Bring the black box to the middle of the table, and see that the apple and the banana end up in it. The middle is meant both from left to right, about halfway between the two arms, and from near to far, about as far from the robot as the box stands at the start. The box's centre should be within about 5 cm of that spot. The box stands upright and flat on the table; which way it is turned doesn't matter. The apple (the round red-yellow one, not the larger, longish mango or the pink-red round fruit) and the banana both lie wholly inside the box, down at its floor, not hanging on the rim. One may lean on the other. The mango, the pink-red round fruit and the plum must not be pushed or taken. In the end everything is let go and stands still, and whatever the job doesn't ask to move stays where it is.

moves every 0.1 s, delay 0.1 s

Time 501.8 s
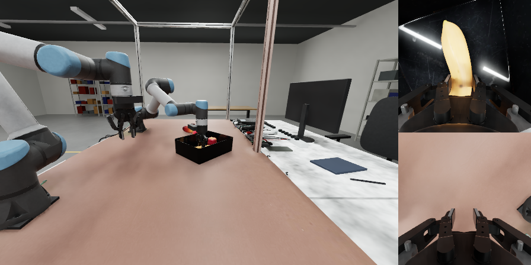C515 R428543406500600500427500431035 L505590493500600500455500589045

hold
hold
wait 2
L500493500
L500487500
L500469500
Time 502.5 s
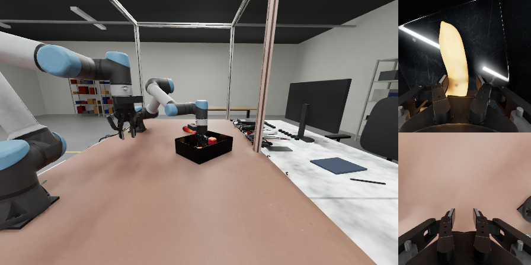C515 R428543406500600500427500431035 L505589493500600500455500589054

L501455500
L500437500
L499430501
L490427508
L482429514
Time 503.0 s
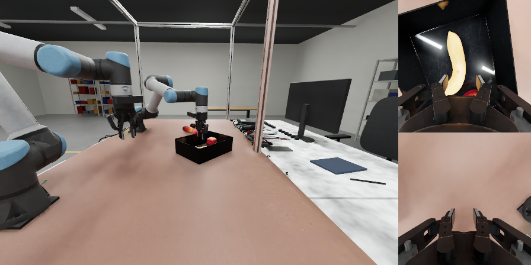C515 R428543406500600500427500431035 L504567494500600501455499589054

L475441520
L474451521
L479469517
L486479511
L493491504
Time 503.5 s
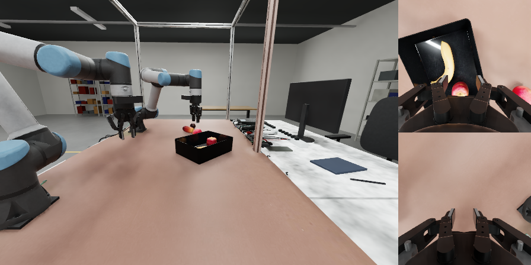C515 R428543406500600500427500431035 L495545502500600500455500589054

L497495502
L499498500
L499498500
L499498500
L499498500
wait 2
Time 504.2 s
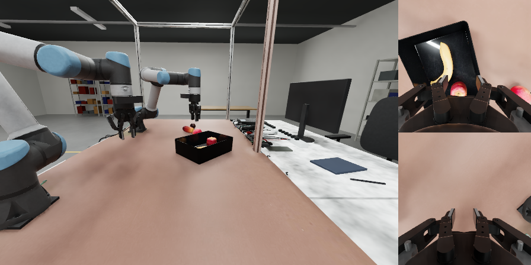C515 R428543406500600500427500431035 L493543503500600500455500589054

hold
hold
hold
hold
hold
